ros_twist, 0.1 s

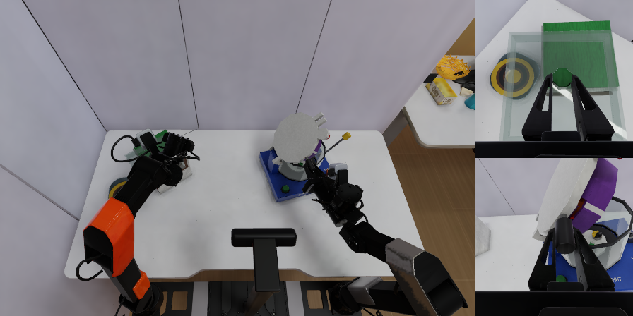R 341 -192 223, 94 30 -14, 26 -93 -26, 19. L 366 289 229, 63 45 -63, 58 -81 -1, 20. Camera -81 49 943, 53 -2 -85, -1 -100 2

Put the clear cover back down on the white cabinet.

right_twist: {linear: {x: 0.012, y: -0.060, z: -0.056}, angular: {x: 0.71, y: 0.19, z: 0.04}}
right_gripper: {position: 0.000}
left_twist: {linear: {x: 0.142, y: 0.013, z: -0.001}, angular: {x: 0.00, y: 0.00, z: 0.00}}
left_gripper: {position: 0.000}
